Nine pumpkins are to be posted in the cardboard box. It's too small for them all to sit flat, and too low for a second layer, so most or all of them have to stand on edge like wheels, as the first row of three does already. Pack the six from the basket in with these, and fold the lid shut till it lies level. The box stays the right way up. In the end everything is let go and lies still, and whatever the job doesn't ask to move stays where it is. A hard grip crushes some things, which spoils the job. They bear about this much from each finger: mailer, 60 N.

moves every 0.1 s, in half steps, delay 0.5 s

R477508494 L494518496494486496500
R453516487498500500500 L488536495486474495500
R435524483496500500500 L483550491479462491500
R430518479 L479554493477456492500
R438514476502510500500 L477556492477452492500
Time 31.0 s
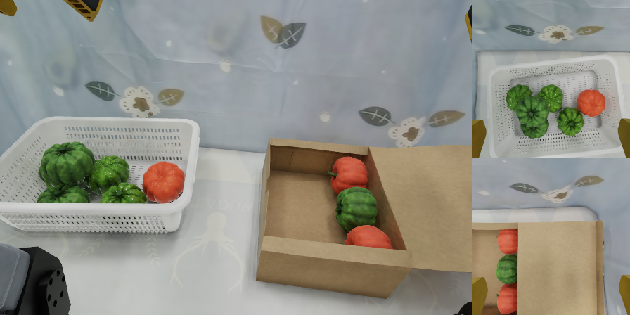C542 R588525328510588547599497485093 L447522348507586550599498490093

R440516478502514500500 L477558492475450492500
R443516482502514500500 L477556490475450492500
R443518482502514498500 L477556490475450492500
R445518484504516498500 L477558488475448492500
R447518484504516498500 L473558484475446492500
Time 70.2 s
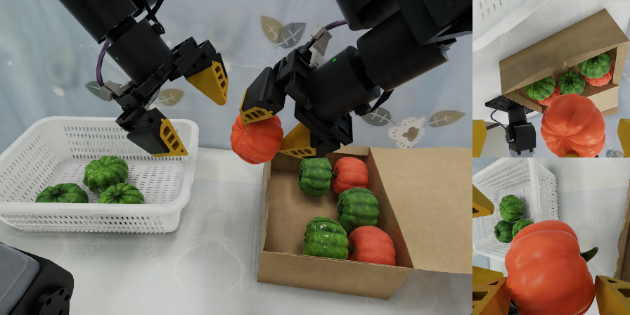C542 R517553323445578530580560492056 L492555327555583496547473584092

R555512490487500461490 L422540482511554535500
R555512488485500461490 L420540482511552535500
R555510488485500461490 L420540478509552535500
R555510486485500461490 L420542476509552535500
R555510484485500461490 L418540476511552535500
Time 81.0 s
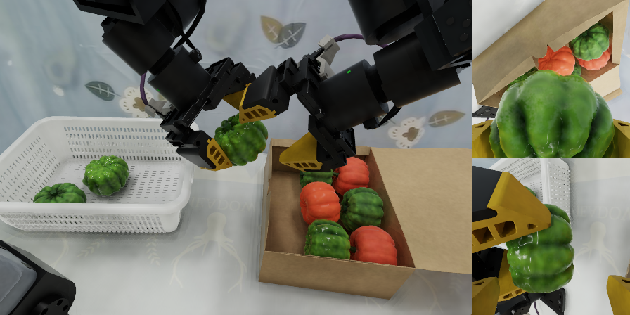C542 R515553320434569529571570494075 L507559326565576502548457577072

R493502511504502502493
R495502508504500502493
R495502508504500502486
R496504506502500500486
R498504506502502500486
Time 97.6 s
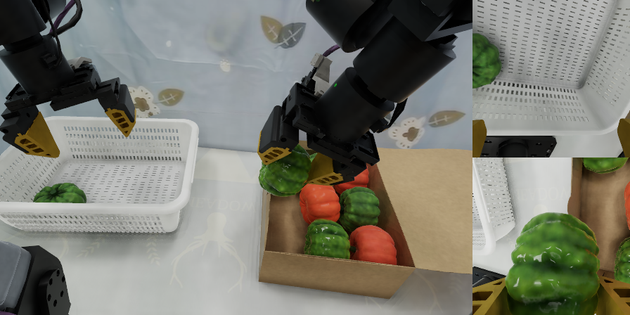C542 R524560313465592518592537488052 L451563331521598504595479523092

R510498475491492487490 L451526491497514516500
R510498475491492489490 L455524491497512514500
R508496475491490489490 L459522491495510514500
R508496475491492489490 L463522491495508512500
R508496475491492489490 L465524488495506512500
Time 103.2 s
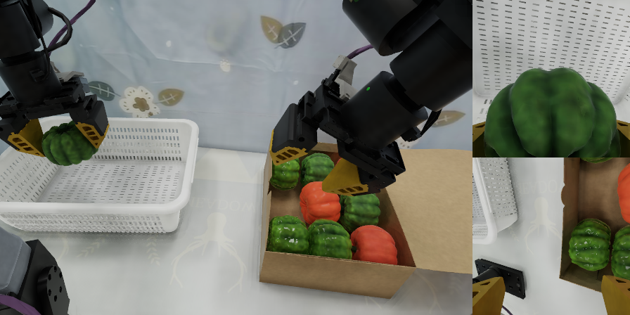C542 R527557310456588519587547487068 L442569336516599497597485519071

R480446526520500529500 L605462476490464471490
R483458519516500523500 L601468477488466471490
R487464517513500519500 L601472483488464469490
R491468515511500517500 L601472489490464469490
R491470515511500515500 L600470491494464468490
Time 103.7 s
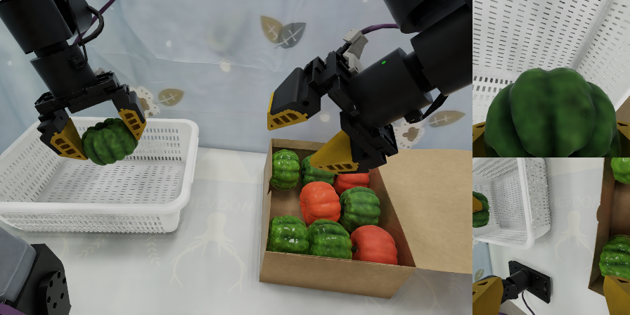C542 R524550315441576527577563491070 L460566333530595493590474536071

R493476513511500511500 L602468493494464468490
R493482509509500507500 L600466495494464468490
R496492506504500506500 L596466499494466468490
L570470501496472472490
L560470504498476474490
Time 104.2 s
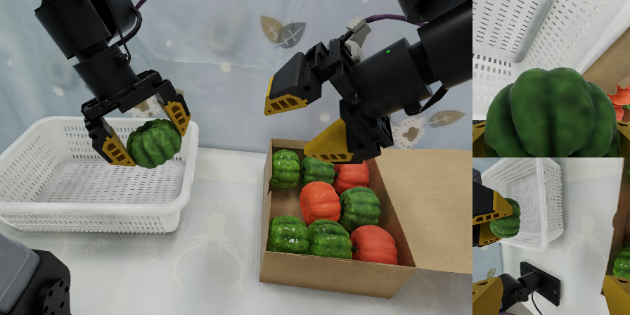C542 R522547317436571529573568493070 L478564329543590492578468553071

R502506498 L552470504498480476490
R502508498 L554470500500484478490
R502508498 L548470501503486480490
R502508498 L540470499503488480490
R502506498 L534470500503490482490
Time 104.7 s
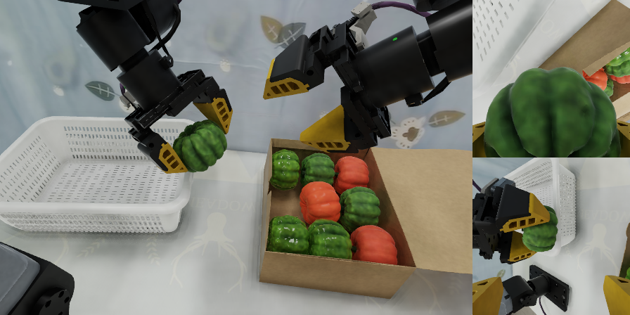C542 R521543319432566533569572497070 L494563327553584495564463568071

R502504498 L530470500503492482490
L530470498503494484490
L528470498505494484490
L528470498505496484490
L520472499505498484490
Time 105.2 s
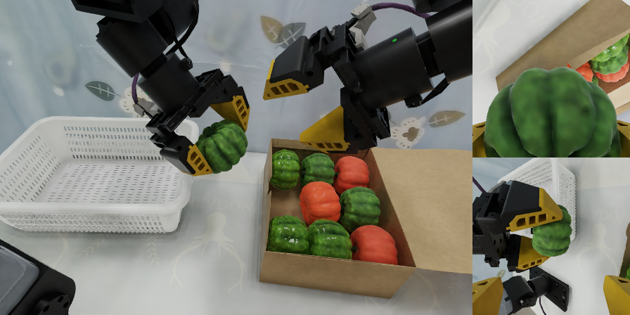C542 R521544319432566532569572496070 L501563326558581498555462574071

L514474499507500485490
L510474497507502487490
L510474497507502487490
L510474497507502487490
L510474497507502487490
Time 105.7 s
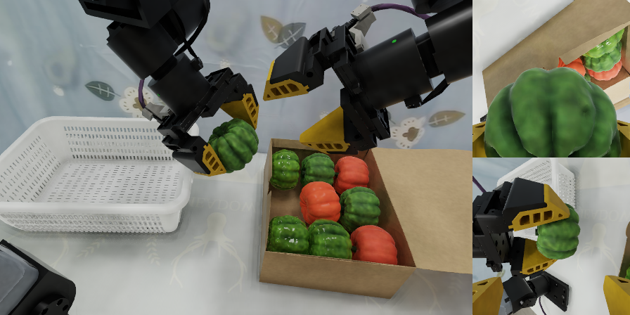C542 R521544319432566532569572496070 L505562326560580500550462578071

L508476497505504490490
L506486498503502492490
L504494500
hold
hold
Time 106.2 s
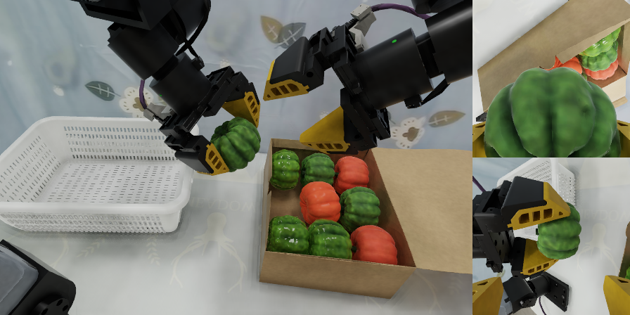C542 R521544319432566532569572496070 L506561326562579501549461578071

hold
hold
R481520511500500498506
R462540525500500498506
R445558540
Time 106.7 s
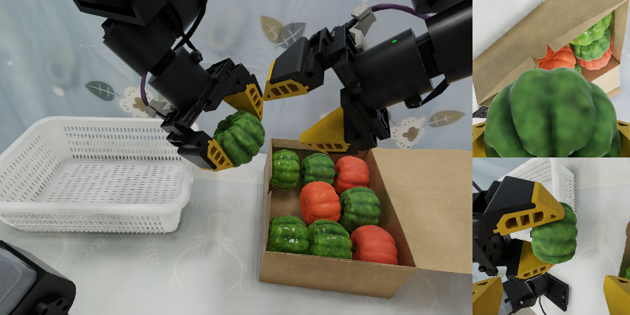C542 R521544318432566532569572496070 L507559326565576502548457577071

R449544542
R455526543510504503500
R457512543514504505500
R460508535514502505500
R466508529512502503500
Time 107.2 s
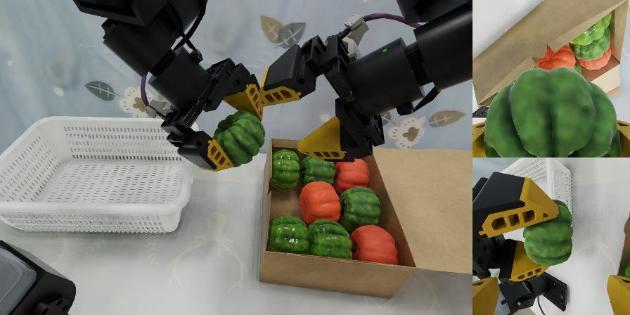C542 R520548318433568530570571494075 L507559326565576502548457577071

R478502524510502503500
R481498519510502503500
R485498517508500503493
R485498517508500503493
R485498515506500502486
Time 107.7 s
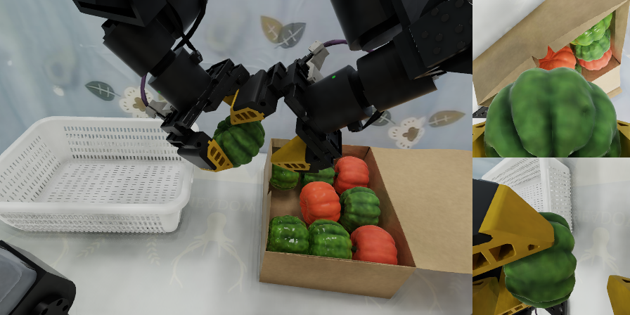C542 R513555322434569529570571493075 L507559326565576502548457577071

R489500513506500502486
R491502511504502500486
R497506508502502498486
R501506508500504498486 L500498496498502500523
R502506506500504498486 L502498496498502500523
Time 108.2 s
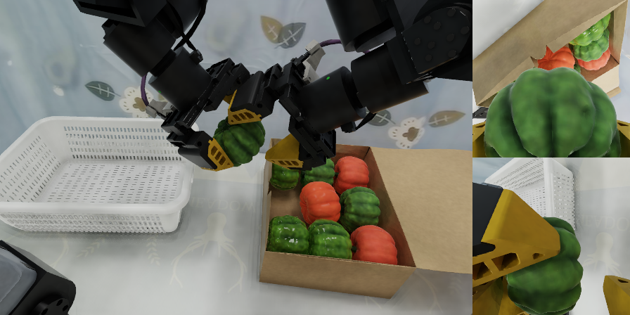C542 R512555323433567531570572495067 L507559326565576502547457577071

R504504502500502498486 L502498496498502500517
R500492498502498502486
R510478493502496500493 L476480500500502506500
R523468488500496496493 L452462501501502510500
R531462486499496492493 L438448504503500512500
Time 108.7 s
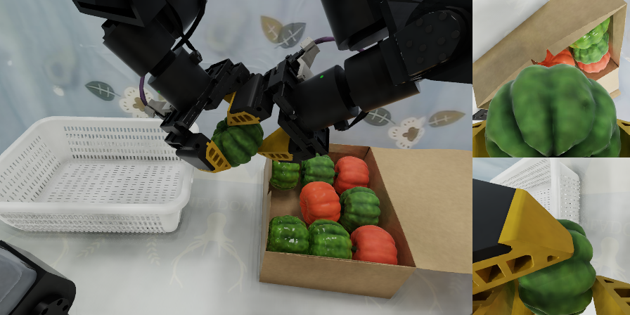C542 R510556325433567532569572495051 L507559326565576503547457577084

R537466487497496484490 L428464509506498526500
R539476487496496476490 L426488505505500542500
R543494487492496471490 L422508506504498554500
R545510489487496465490 L417520514504496562500
R547520491485496461490 L413532520505494566500
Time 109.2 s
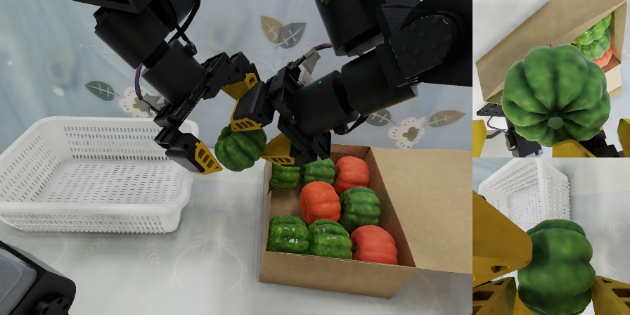C542 R512557325436570532572569492050 L504556326564577502549457576092

R547524491485498461490 L410536525503492568500
R547520491485498461490 L410532527505492570500
R547518491485498461490 L410526527507494570500
R537510489488496471490 L429520521504496554500
R535510485488496473490 L433520519504496552500
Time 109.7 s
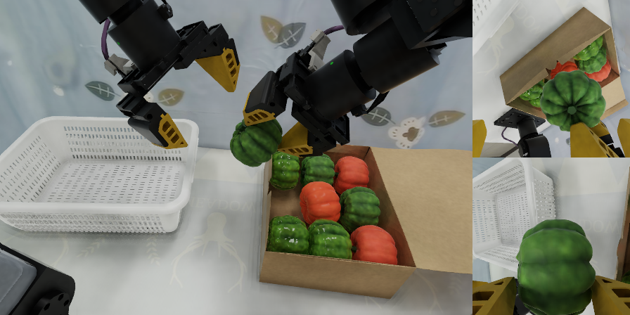C542 R517555325445578530580560491050 L493550328549587508556462573092

R535508483488496473490 L439518516504496550500
R531506488488496475490 L441516518504496550500
R527502488490496479490 L451510516503498540500
R525500486491494483490 L455508515503496536500
R523498484491494483490 L457508515502496534500
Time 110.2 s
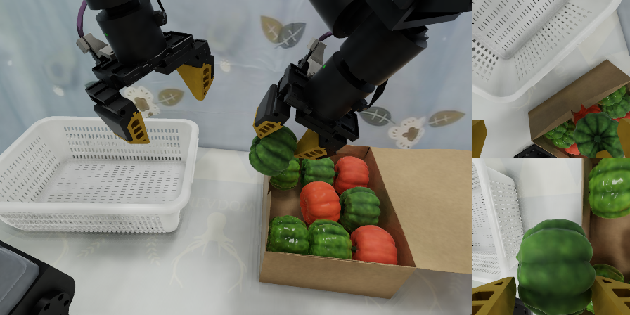C542 R523560326462589525590542486050 L481552331520597512563478575092

R521498486491494483490 L459508515502496534500
R521498486491496483490 L461508515502496534500
R521498484489496485490 L461506513502496534500
R519498485489494485490 L461506513502496532500
R517496483489494487490 L465506513502496528500
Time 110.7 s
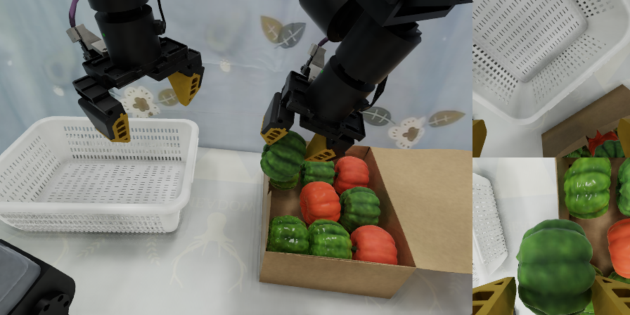C542 R527562326472593522594532484050 L475553333503599514565487575092

R515496483491494489490 L471506510500496524500
R511492483493494492490 L474506508500496522500
R511492483493494492490 L478506508499496520500
R509492481494494494490 L480506505499496518500
R509492481492494495490 L480506505497496516500
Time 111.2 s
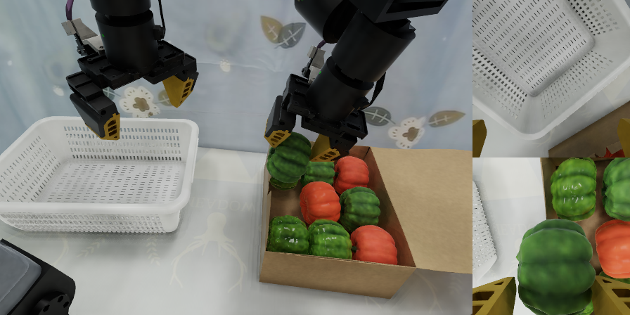C542 R529563327478595521595525483050 L471554334493598517567492574092

R507492483494494494490 L482504505499496514500
R505494486494496496490 L486500505501498510500
R505500488494498496490 L490496503502498506500
R503504492 L496496502
R500502496
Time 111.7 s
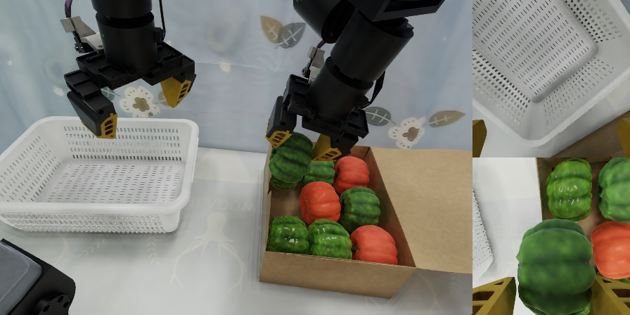C542 R530563327480596520596523483050 L470554334489598517567495574092

hold
hold
hold
hold
hold
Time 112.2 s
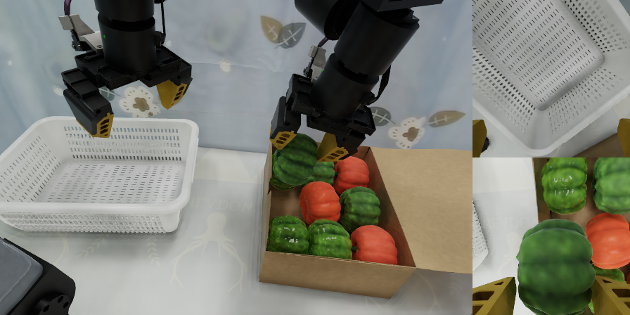C542 R531562325482597517597521484050 L468554335483597517566499575092

R500530498
R499560492
R501580490
R500582496
R495560510508502505490
R495552516510502505490
R495542516510502505490
R497536512508502503490
R499528510506502504490
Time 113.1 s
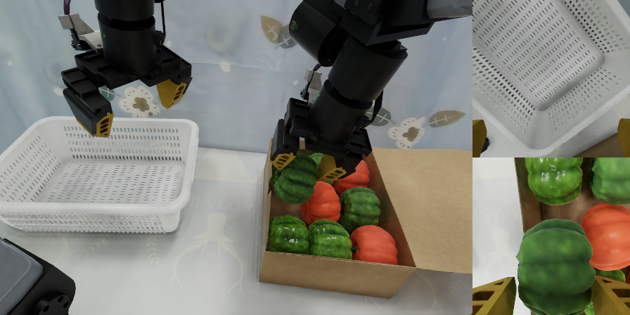C542 R532570322484598512597518484050 L468554335483597517566499575092

R501524508
R502520506502502502514
R504518504502502502508
R506516502
R506512502
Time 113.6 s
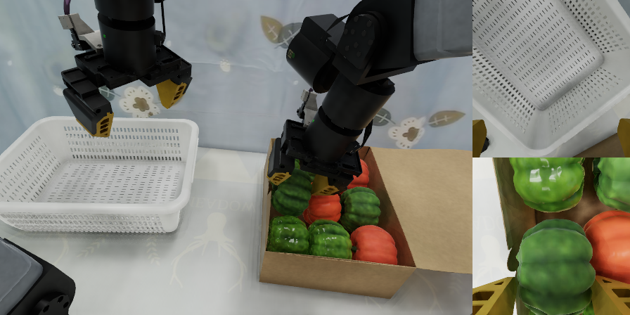C542 R531577323483597515597519485050 L468554335483597517566499575092

R506498500
R506484500
R506452500
R504420502
R537400489504500502509
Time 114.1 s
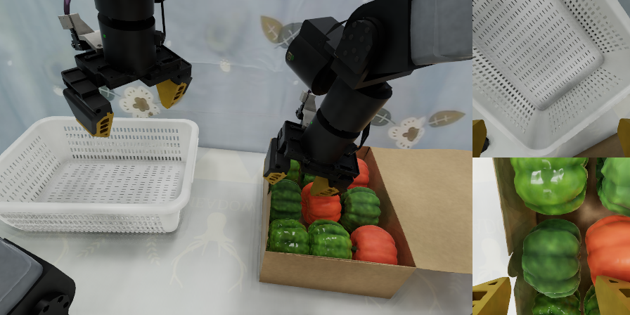C542 R531578323482597516597520485058 L468554335483597517566499575092

R572400469502502500509
R601426455502502496513
R603448451502500494508
R595470453503496492505
R564484463502494494500
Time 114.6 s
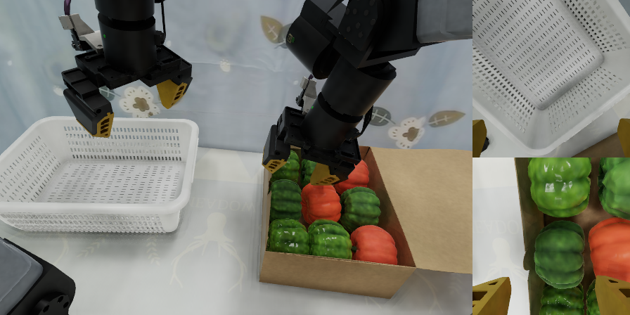C542 R530571325482597517597521486059 L468554335483597516566499575092

R564494465506494494506
R572500467507496491506
R590504465511500489500
R566506467507498491500
R564510469507494489506
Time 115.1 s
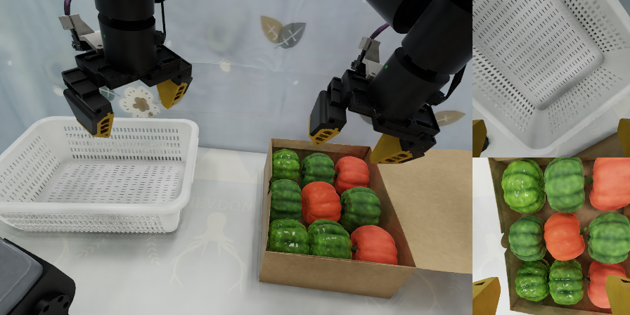C542 R547558322485596523597519483074 L468554335483597516566499575092

R570510469509494489506
R588510468511498489500
R560508474510496493500
R554508474510492493507
R556512476510490493507
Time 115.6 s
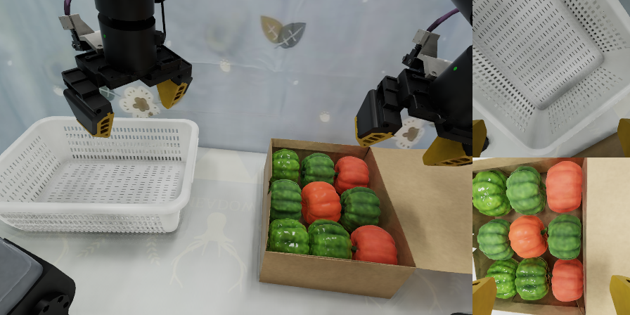C542 R560556318490595530597515483081 L468554335483597516566499575092

R574512473514494493500
R549508480512490495500
R539510487512486497500
R536512493512486499500
R544514493512490501500
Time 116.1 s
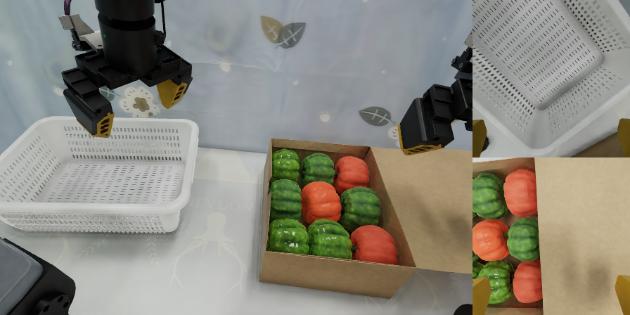C542 R576555314499594535598508481089 L468554335483597516566499575092

R530514498510490501500
R520516505510488503500
R519516507510490503500
R521516507508494503500
R521516509508494503500
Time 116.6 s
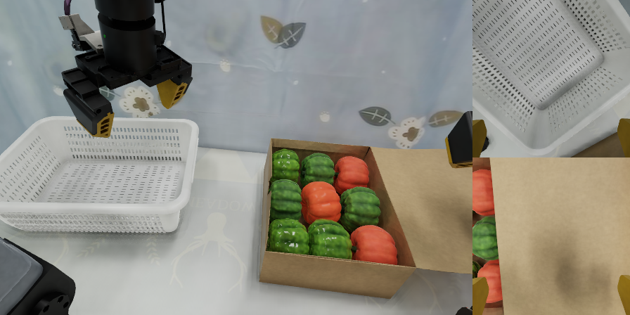C542 R589556310504592538598505480091 L468554335483597516566499575092

R517512511510494501500
R519510511510496501500
R519508511512498501500
R519510511510498501500
R515506511512498501500
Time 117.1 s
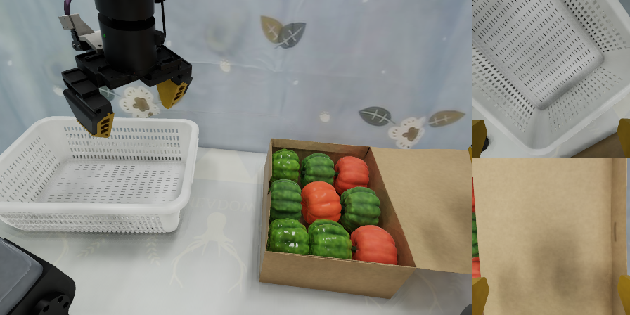C542 R594557308502592538598505482091 L468554335483597516566499575092

R509504513512498501500
R505504512512498501500
R503504512510498501500
R503504512510498501500
R503504512510500501500
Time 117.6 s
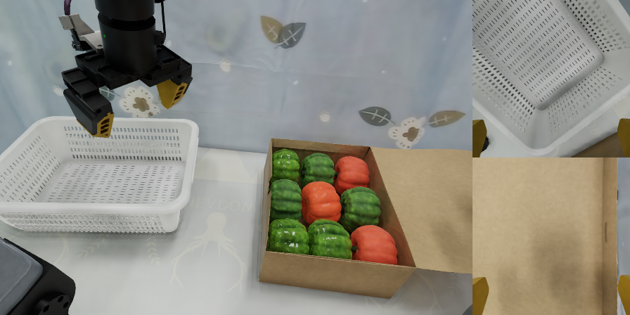C542 R598559308501593538598505483091 L468554335483597516566499575092

R503504510508500501500
R500504506
hold
hold
hold
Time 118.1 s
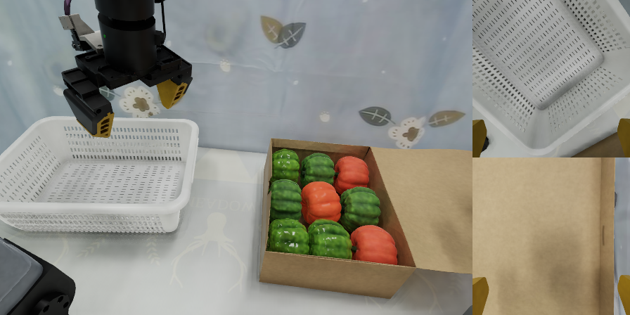C542 R598559308501592539599505484091 L468554335483597516566499575092

hold
hold
R511508507486500497500
R521516519471498494500
R536528527459500489500
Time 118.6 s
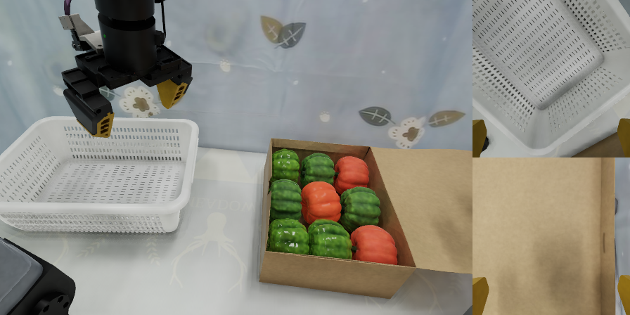C542 R599559309500591542599507485091 L468554335483597516566499575092

R544526533457502485500
R544530527459506483500
R542528525463508483500
R533536520471508486500
R525542514479508487500
R519538507487508493500
R510538503492506497500
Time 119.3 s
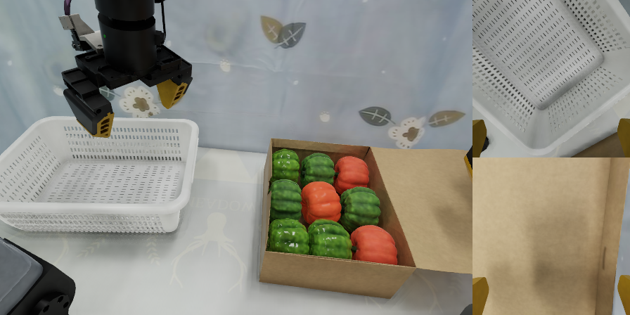C542 R601565314499597525599504488091 L468554335483597516566499575092

R498536498492504503500
R492530497494504506500
R490518501494504506500
R486512503494504506500
R486502503494504506500
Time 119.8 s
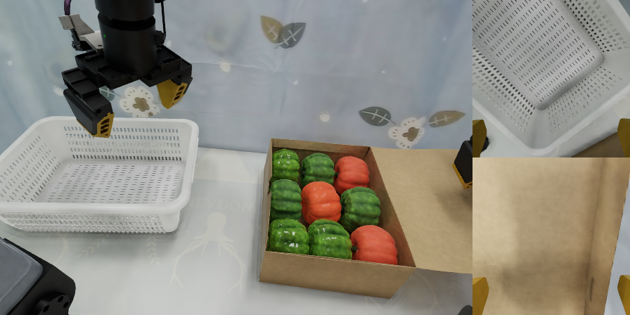C542 R605572317502599513599499487091 L468554335483597516566499575092

R486494501494504506500
R484478501497504508500
R482464503499504510500
R478444504503504512500
R472432500505504514500
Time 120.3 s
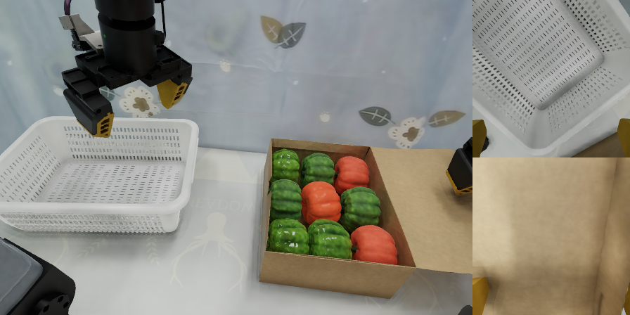C542 R605576317501599513599501487091 L468554335483597516566499575092

R461422493509504519500
R455412485516506521500
R445406488522508528500
R437406490527508534500
R424408497529508542500
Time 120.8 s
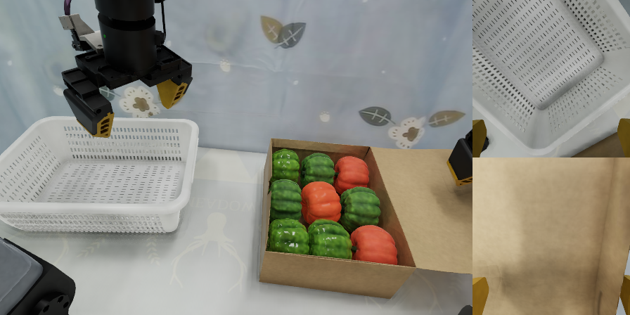C542 R604572320498599517599504487091 L468554335483597516566499575092

R412410504530508548500
R424432499519506541500
R439454494508504533500
R455474489500504526500
R463480487495504520500
